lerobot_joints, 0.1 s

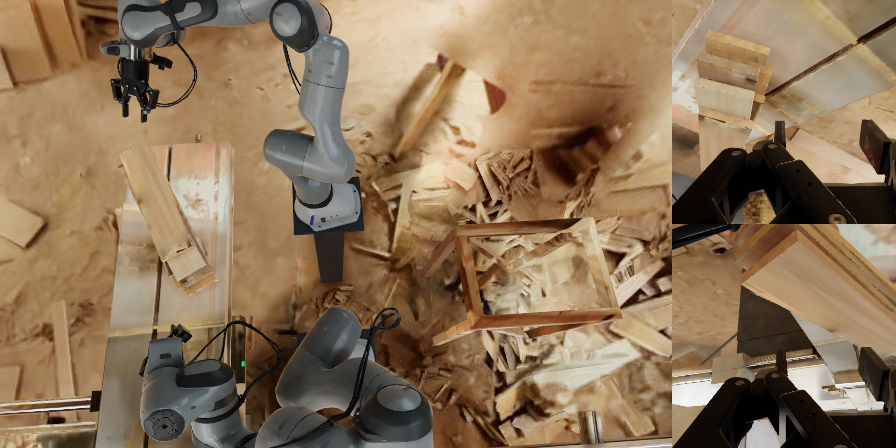R joints 68 -45 -94 -116 -2 116 -92, 512 -465 270, 26 64 -72, -93 38 0, 56. L joints -37 -49 46 -169 -3 150 52, 384 178 243, 32 -55 -77, 75 65 -15, 56. Camera -33 322 1355, -2 -35 -94, -100 7 0
{"right_j1.pos": 68.0, "right_j2.pos": -45.0, "right_j3.pos": -94.0, "right_j4.pos": -116.1, "right_j5.pos": -1.6, "right_j6.pos": 116.4, "right_j7.pos": -92.1, "right_grip.pos": 64, "left_j1.pos": -36.6, "left_j2.pos": -48.9, "left_j3.pos": 45.7, "left_j4.pos": -169.2, "left_j5.pos": -3.3, "left_j6.pos": 150.3, "left_j7.pos": 52.5, "left_grip.pos": 64}

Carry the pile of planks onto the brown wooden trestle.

{"right_j1.pos": 76.4, "right_j2.pos": -49.0, "right_j3.pos": -99.6, "right_j4.pos": -107.8, "right_j5.pos": -4.6, "right_j6.pos": 111.3, "right_j7.pos": -94.9, "right_grip.pos": 64, "left_j1.pos": -42.5, "left_j2.pos": -47.0, "left_j3.pos": 49.9, "left_j4.pos": -168.8, "left_j5.pos": -4.3, "left_j6.pos": 153.2, "left_j7.pos": 55.9, "left_grip.pos": 64}
